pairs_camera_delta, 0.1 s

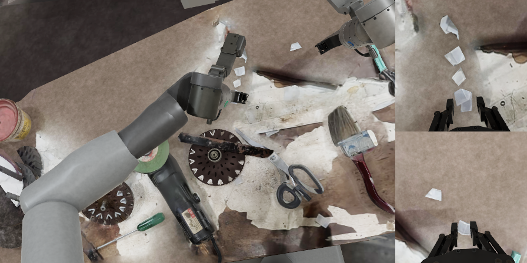R 310 -216 836, 0 -12 99, 83 -56 -6, 20. L 92 -94 877, 33 -11 94, 92 26 -29, 36. Camera 850, -22 -25 -94

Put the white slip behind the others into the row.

R: position x=-54 y=-7 z=+20 rotation rx=+1.2 ry=+1.1 rz=+5.7 grip=-5 | L: position x=-31 y=-19 z=-13 rotation rx=+0.3 ry=-0.4 rz=-0.3 grip=+1
